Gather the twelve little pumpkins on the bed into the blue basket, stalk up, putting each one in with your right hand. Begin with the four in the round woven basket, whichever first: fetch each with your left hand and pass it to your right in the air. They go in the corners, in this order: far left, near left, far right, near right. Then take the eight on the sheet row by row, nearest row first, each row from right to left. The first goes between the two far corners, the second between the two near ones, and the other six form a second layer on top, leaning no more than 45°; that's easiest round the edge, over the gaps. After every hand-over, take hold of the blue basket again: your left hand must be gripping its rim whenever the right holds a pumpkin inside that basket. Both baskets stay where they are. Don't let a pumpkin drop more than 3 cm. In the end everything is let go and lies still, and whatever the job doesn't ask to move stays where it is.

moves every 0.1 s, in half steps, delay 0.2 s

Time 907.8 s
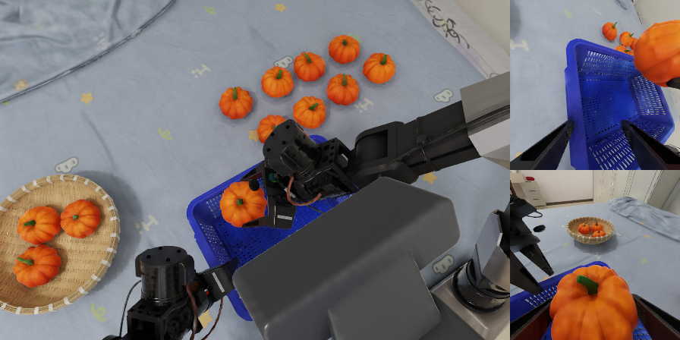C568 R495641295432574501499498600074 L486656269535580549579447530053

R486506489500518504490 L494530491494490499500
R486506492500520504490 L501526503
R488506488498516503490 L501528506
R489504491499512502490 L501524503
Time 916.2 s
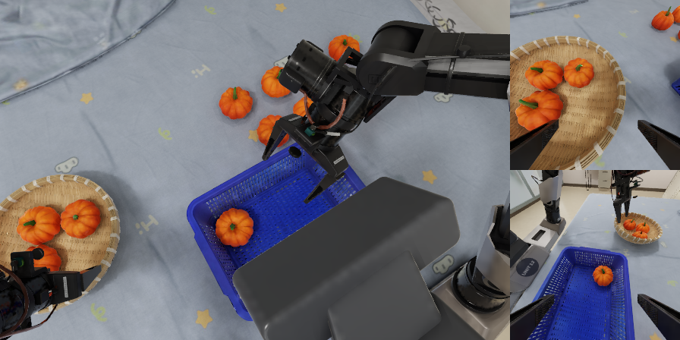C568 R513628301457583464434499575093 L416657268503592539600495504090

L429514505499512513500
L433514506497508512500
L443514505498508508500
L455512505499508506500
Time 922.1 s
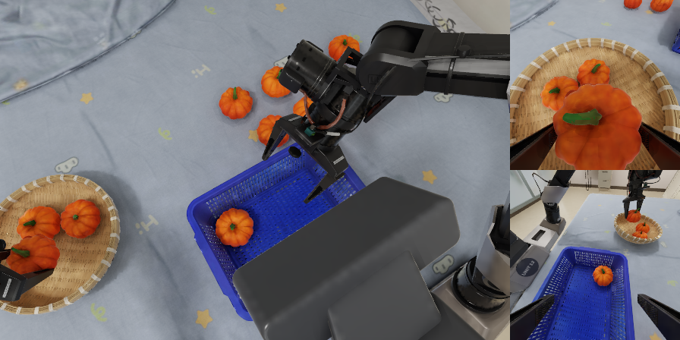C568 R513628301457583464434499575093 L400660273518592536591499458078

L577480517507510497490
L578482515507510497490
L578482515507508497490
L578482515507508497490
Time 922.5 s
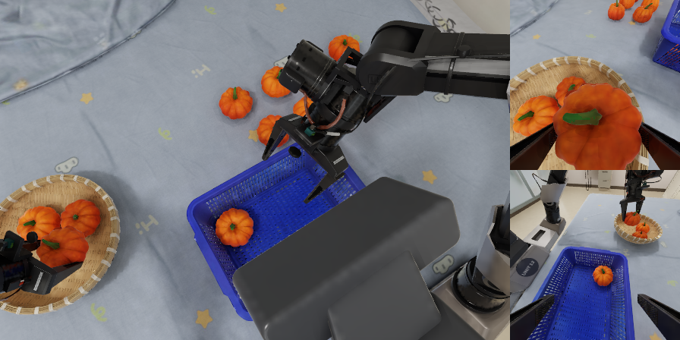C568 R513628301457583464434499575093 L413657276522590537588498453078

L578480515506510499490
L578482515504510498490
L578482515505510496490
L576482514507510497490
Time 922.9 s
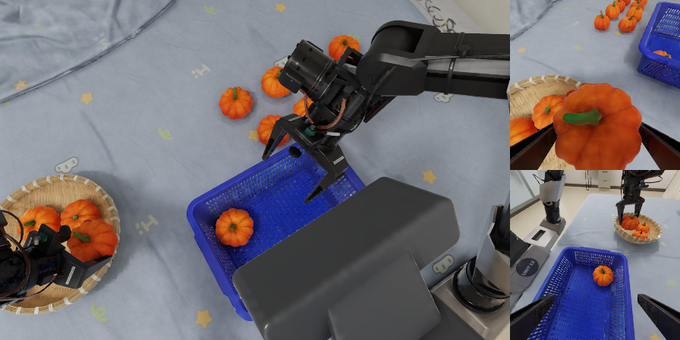C568 R513628301457583464434499575093 L429655280526589539585498448078

L576484514507510497490
L578482515507510497490
L579484513505510496490
L579484513505510496490
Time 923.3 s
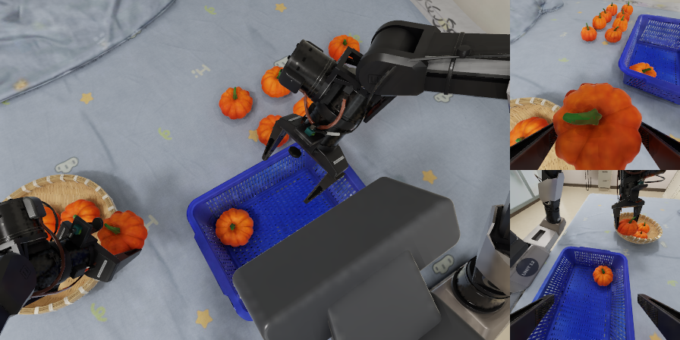C568 R513628301457583464434499575093 L443652283530586540582498443078

L577484512507510497490
L576484514507510497490
L577484512505510496490
L578486515505510496490
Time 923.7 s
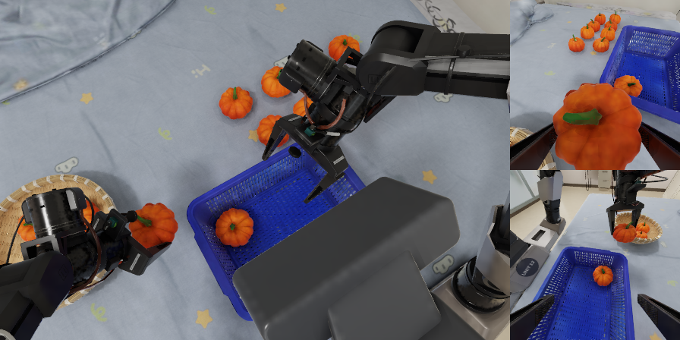C568 R513628301457583464434499575093 L456650285534585541579498438078

L579486513505510496490
L579488513505510496490
L577488512505510496490
L576488514505510496490
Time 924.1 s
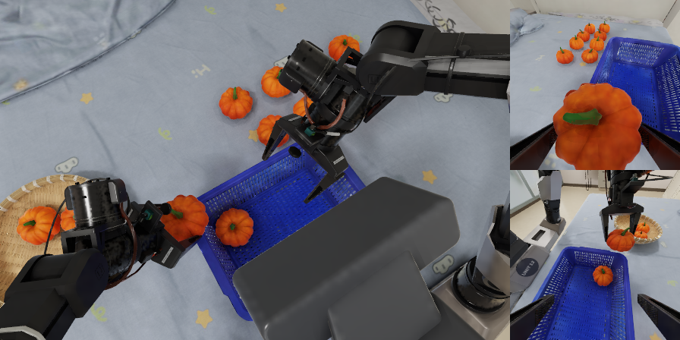C568 R513628301457583464434499575093 L472647288539582542574499433078

L578490515505508496490
L578488515505508496490
L578488515505510496490
L572488516505508496490
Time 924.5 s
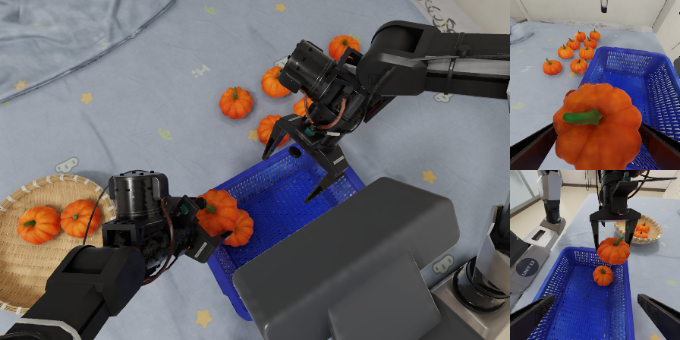C568 R513628301457583464434499575093 L485645290543580541571499429078

L563492513504506498490
L550494510
L531496507
L526496504501502498490
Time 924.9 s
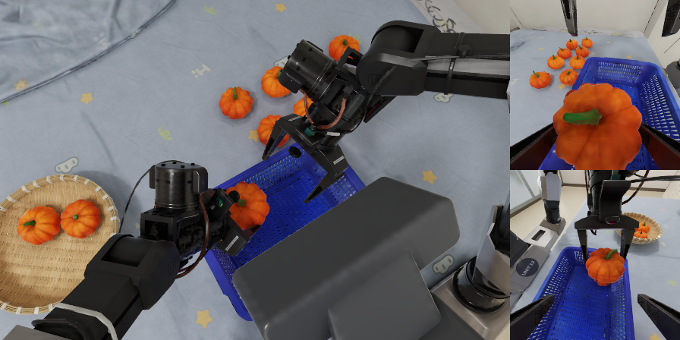C568 R513628301457583464434499575093 L497644293546579541567500426078

L525496506
L526494504501502498490
L523496505
L518496504501502498490
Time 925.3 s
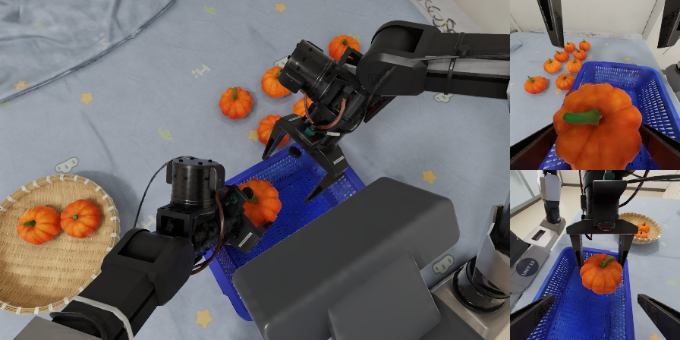C568 R513628301457583464434499575093 L502643294547578542567500425078

L518496504
L518496502
L518496502501502498490
L513498501
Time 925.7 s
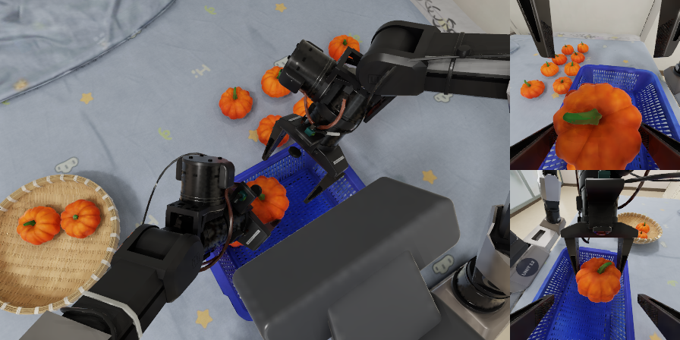C568 R513628301457583464434499575093 L505642295548577542566500425078

L506498501
L504498500
L503498502
L504498500
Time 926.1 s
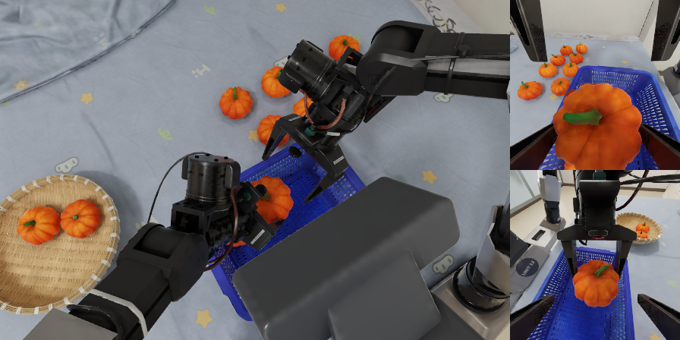C568 R513628301457583464434499575093 L506642295548577541565500424078

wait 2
R490518494
R482534487
R488532485
R491530485
R490528487
R491526485
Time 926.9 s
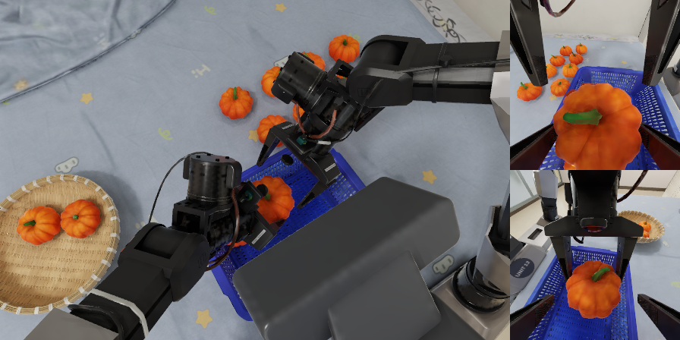C568 R511633300457583464435499576093 L507642295549577541565500424078

R494522487
R495518490
R495516492
R495516492
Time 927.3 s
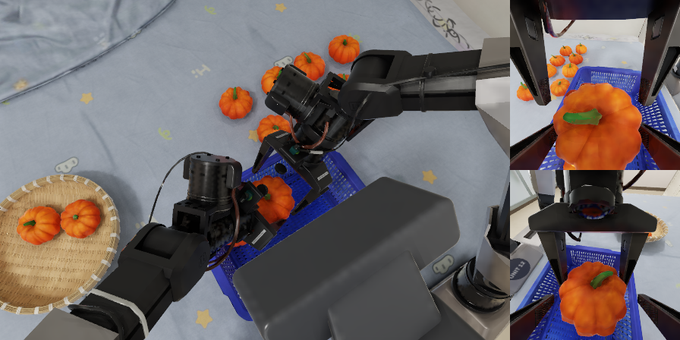C568 R509636298457583464435499576093 L507642295549577541565500424078

R495514492
R496514491
R496514491
R500510493
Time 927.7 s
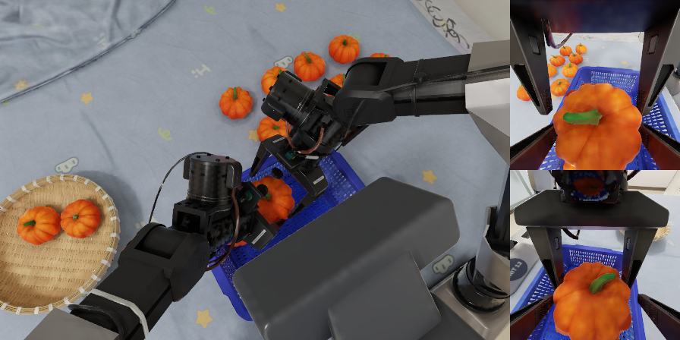C568 R508639297457583464435499576093 L507642295549577541565500424078

R500506496
R501502498498500499460
R501502498498500499460
R498502499500500500460
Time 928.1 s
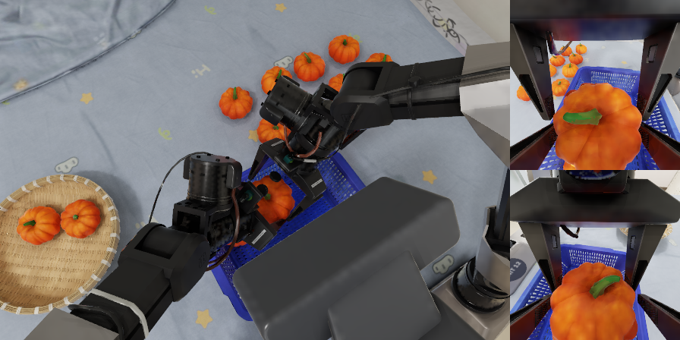C568 R507640296457583464434499576087 L507642295548577542565500424078

R498502499500500500460
R500502500500500500460
R500502500500500500460
hold
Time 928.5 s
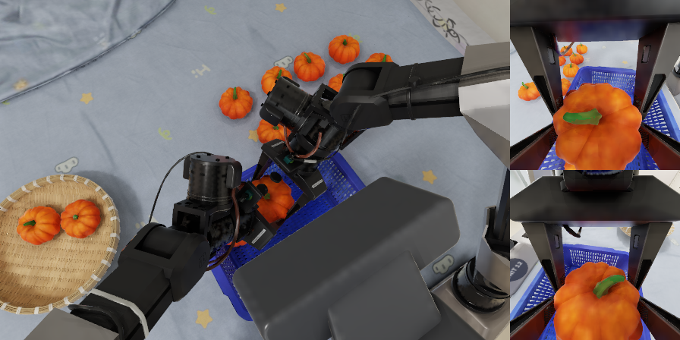C568 R508640296457583463434500575078 L507642295548577542565500424077

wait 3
L500500500500500500516
L500500500500500500516
L500500500500500500513
hold
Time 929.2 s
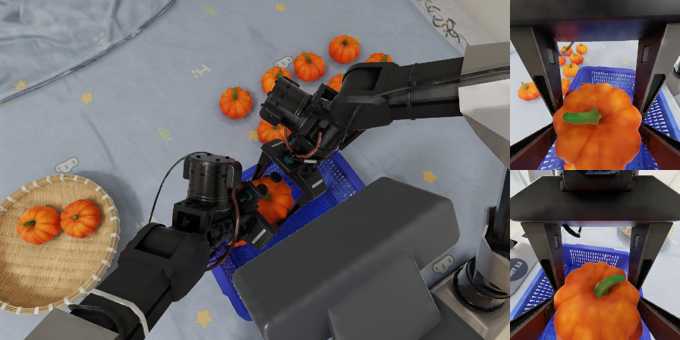C568 R507640296457583463434500575078 L507642295548577542565500424085

hold
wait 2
L488484493
L478468482
L466470475500488496500
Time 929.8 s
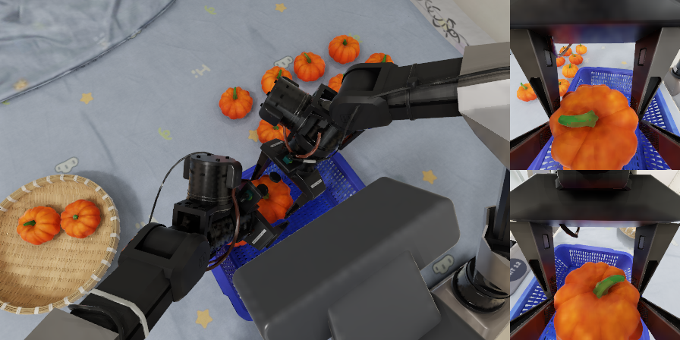C568 R507640296457583463434499575078 L507642294549577541565499424092

L461478471499476490500
L462500467493470489494
L465510469494468487494
L470516472494466487492
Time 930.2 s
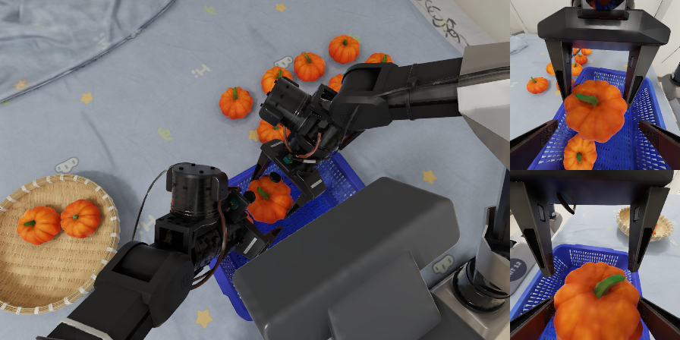C568 R507640296457583463434499575078 L502638290548575545572495431091

L470518472492466486495
L472518476494468487493
L472520476493466489495
L474520477492466486493
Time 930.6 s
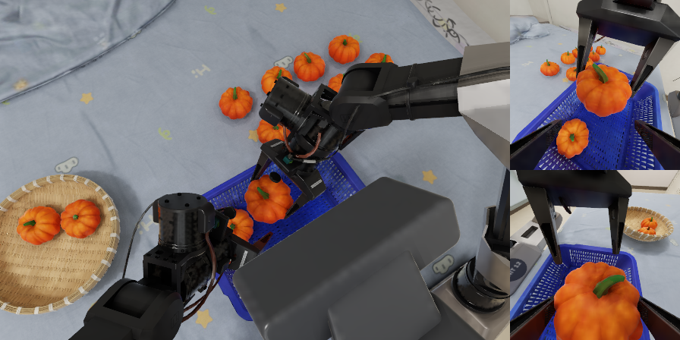C568 R507640296457583463434499575078 L498641285545573552585483451082

L477520476492466486495
L476522478493466489493
L477522476494468487495
L479522477492468486493
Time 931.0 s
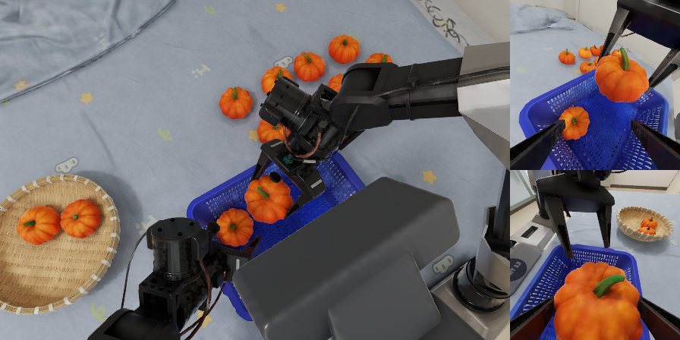C568 R507640296457583463434499575078 L493645281538572558592471475074

L476522478492466486495
R495500481497488501490 L478522479494466487492
R494500461496478502490 L477524476493468489494
R489502449495470504490 L479526477491468488492
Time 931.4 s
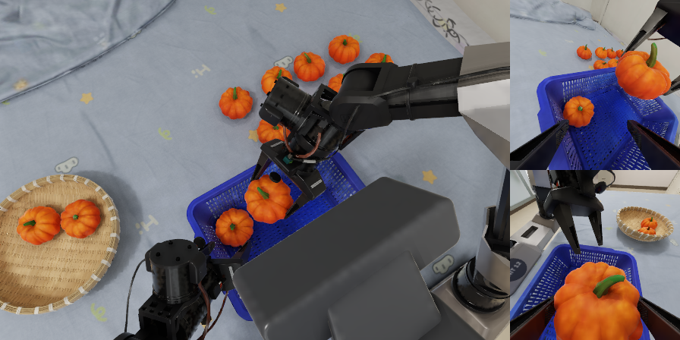C568 R507640296458583463434500575078 L490649278532571563592460499065

R489502446493464503490 L478526479492466486495
R489502449493464503490 L478530479492468486493
R489504449493464503490 L477534476491468488495
R490504447493464503490 L475542480490470489500
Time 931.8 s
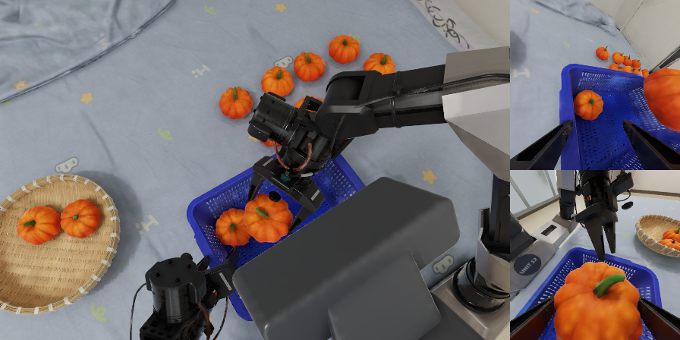C568 R506640287465581452419500559078 L486653274524571567584451523056

R488504450493466503490 L478548482492476490500
R490502466494478501490 L483536490493484496500
R491502473496484500490 L492528498494494501500
R493502472497484501490 L498520508
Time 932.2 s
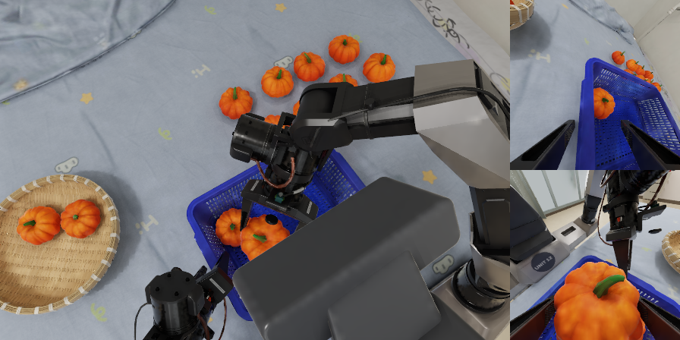C568 R505641277477578442407500537078 L482660271516572567573445541052

R492500471496484502490 L498518511
R494502475496486502490 L498516508
R494502480497490501490 L498514508
R495500485497494501490 L496508507
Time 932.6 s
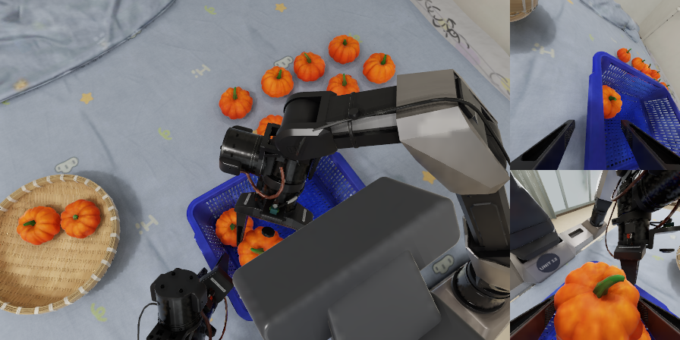C568 R504641273482577439404500529078 L482663271516573566573446542052

R496498491 L498510508
L498510511
L499510509
L499506506500500500460
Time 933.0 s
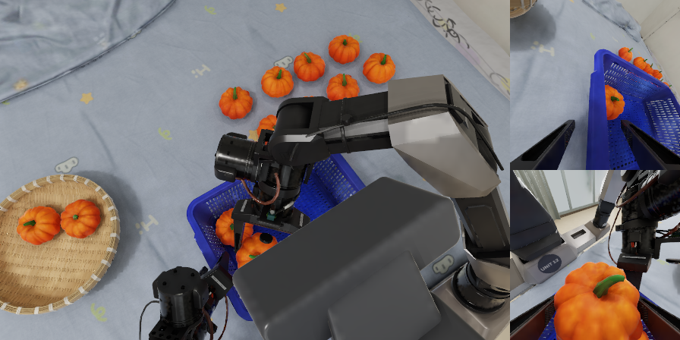C568 R504641271484576437403500526078 L482665272515573566573446542052

L498504503500500500460
L495502504500498500461
L496502502500498500480
L496502502500500500483
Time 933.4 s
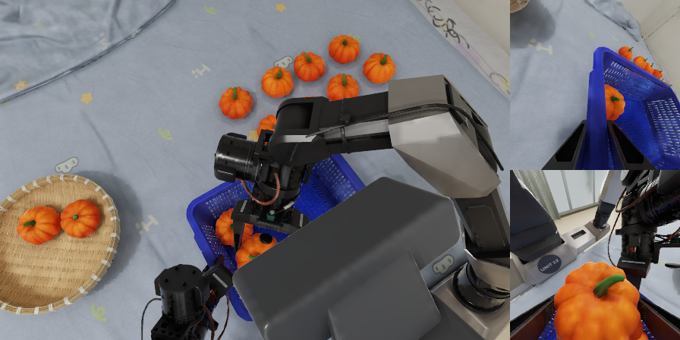C568 R504641271484576437403500525078 L483665273516573566573446542018

L496502502500500500483
L494502501499498502483
L494500501
L496496502
L496496502
L494498501
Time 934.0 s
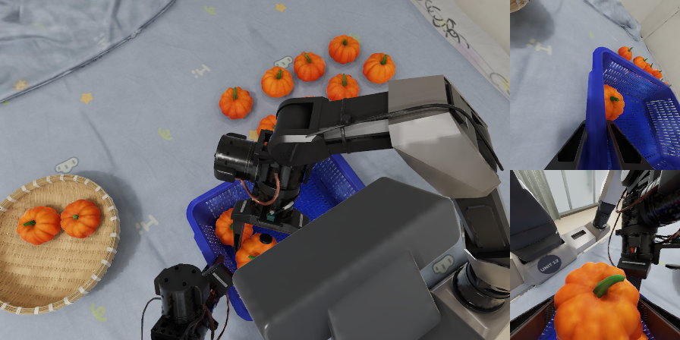C568 R503641271484576437403500525078 L483665273516573566573446542017

L496500500
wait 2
L496500500
L494500501
hold
R500524500
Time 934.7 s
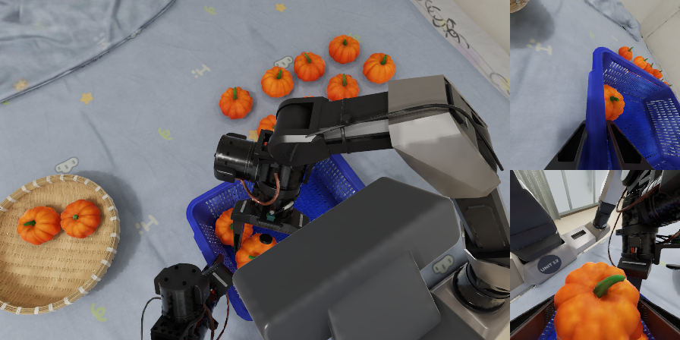C568 R503641270484576437403500525078 L482665273516573566573446542017

R500546500
R504564500
R506568501
R505570503
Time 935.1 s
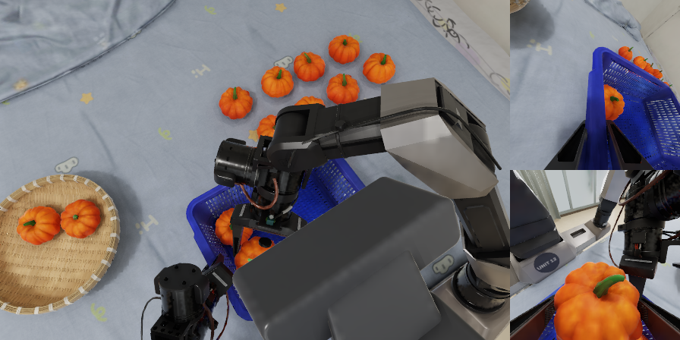C568 R503646270483576437403498524078 L482665273516573566573446542017

R505570503
R506572501
R506572501
R506546501
